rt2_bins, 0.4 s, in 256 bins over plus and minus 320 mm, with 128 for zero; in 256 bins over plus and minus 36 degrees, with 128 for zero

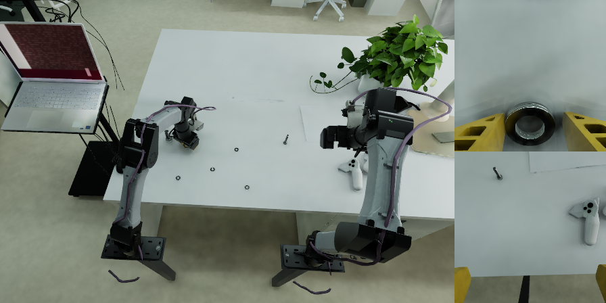R 279 -354 315, 47 -1 -88, -1 -100 1, 94. L 452 183 13, 7 -4 -100, -50 -86 0, 44. Camera -186 -18 935, 55 2 -83, 5 -100 1

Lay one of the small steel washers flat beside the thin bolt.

0 128 128 128 128 128 128 0 128 128 147 128 128 128 118
